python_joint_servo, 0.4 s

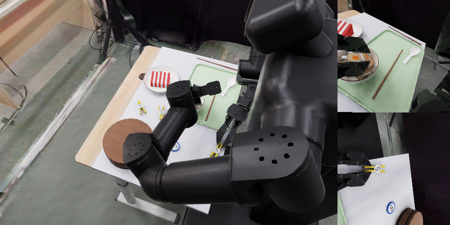R joints -37 -68 124 -114 -18 -15 -15, 88 -89 17, 18 77 -61, 97 -23 0, 15. L joints -59 12 -102 -100 -14 25 -33, 257 -243 84, 6 -65 -75, -48 65 -60, 22. Camera 128 427 909, 21 -54 -82, -93 -36 0
right.servo_j([-0.650, -1.195, 2.171, -1.996, -0.307, -0.259, -0.270])
right.gripper.move(0.015)
left.servo_j([-1.031, 0.206, -1.782, -1.748, -0.238, 0.444, -0.581])
left.gripper.move(0.022)

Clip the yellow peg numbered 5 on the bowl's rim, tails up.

right.servo_j([-0.653, -1.195, 2.169, -1.995, -0.311, -0.259, -0.268])
right.gripper.move(0.012)
